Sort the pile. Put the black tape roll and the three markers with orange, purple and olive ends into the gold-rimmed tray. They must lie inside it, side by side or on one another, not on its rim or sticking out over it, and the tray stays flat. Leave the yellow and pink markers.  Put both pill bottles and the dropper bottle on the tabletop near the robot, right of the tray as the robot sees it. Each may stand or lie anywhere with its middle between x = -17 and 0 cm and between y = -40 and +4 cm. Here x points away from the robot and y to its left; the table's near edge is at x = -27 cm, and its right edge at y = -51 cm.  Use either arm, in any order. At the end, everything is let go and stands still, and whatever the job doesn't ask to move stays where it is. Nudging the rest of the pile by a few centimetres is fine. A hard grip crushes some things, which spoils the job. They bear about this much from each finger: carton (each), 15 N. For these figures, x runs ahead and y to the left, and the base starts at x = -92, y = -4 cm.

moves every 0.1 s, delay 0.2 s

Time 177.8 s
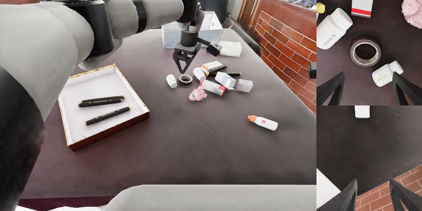C546 R608571314496600503550499587043e608497227 L525580381502600500455501411065e471517306

L501497500
L501497500
L500498500
hold
hold
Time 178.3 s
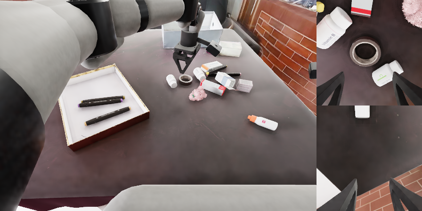C546 R608571314496600503550499587043e608497227 L525579381501600501456501410065e473516306

hold
L504509501500499500500
L508518502500498500500
L507527500499497500500
L502530500499496501500
L498526501500497501500
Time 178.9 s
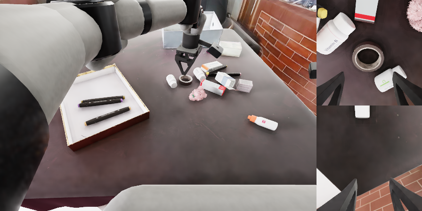C546 R608571314496600503550499587043e608497227 L528584381502600500456501410065e474518307

L497522501
L498516501
L498512501
L498507501500499501460
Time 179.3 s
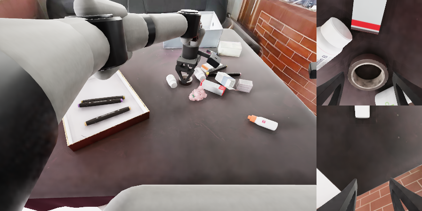C546 R608571314496600503550499587043e608497227 L528593381502600500459501409065e475522307

L498503501500499501460
L498502501500499501460
L498502501500499501460
L498502501500499501460
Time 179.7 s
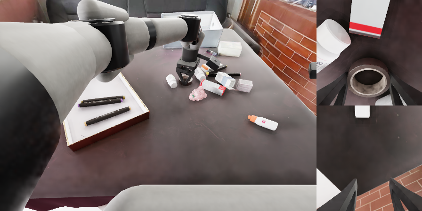C546 R608571314496600503550499587043e608497227 L528594381502600500459501409054e476523308

L497495501
L497489501
L498476501
L499466500
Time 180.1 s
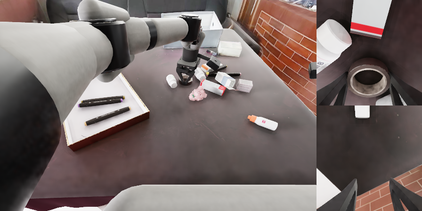C546 R608571314496600503550499587043e608497227 L528593381501600500459501409054e476522307

L496465500
L494470498e495479494
L493483498e497486496
L495492500
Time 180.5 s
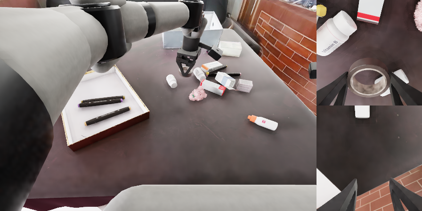C546 R608571314496600503550499587043e608497227 L526581381501600501460501408054e475517306

hold
hold
hold
hold
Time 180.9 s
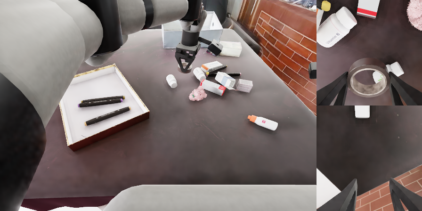C546 R608571314496600503550499587043e608497227 L525579381501600501460501408054e474514305

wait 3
L486500498500499500490
L472500497500498500490
L449499498501496500490
L437496499502495500490
